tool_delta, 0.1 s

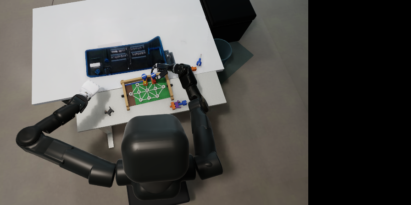R -15 1047 523, -76 49 -43, -46 6 89, 31, tips -33 85 168, -36 139 179, -33 94 115, -52 95 113, -70 99 108. L -367 1001 389, -24 96 13, 47 0 88, 51, tips 3 83 166, 5 153 179, 14 99 112, 32 102 111, 50 107 111. Camera 1151, -1 95 31, 100 1 0

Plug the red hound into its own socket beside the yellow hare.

R497500502500500500526t500496501i500510501l500500500 L500500500500500500506t500500500i500499500
